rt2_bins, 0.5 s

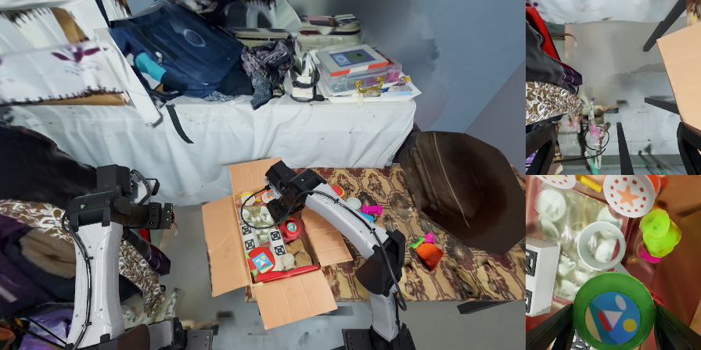R 358 -17 186, 26 16 -95, 49 -87 -1, 64. L 276 356 294, 45 0 -89, 0 -100 0, 98. Camera -67 44 882, 65 0 -76, -1 -100 0

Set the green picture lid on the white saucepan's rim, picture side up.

0 132 137 118 129 127 121 196 128 128 128 128 128 128 0
